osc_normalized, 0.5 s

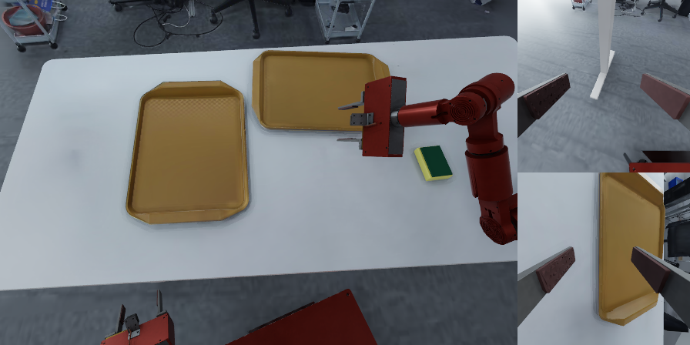R 680 -257 109, 56 15 -82, 81 -31 50, 75. L 489 395 -164, 75 -1 -66, 1 -100 2, 94. Base. Camera 373 130 711, 38 -19 -90, -37 -93 4

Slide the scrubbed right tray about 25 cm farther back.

[-0.028, 0.005, 0.132, 0.004, -0.015, -0.004, -0.99, 0.000, 0.000, 0.000, 0.000, 0.000, 0.000, -1.00, 0.000, 0.000, 0.000]
